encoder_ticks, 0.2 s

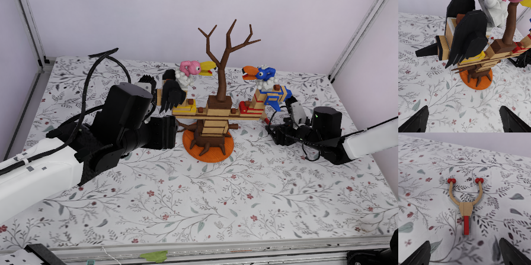R joints 22 116 46 40 -4 -3, 452 -223 37, 79 36 -50, 42 -91 0, 84. L joints -38 67 46 -14 -4 -25, 293 186 206, 69 -45 -56, -33 -89 30, 85. Camera -122 206 699, 62 -18 -77, -10 -98 15
2301,3368,2567,2498,1997,2017,84,1617,2814,2570,1885,2003,1768,85

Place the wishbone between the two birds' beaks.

2305,3398,2596,2496,2008,2018,43,1617,2814,2570,1885,2003,1768,85
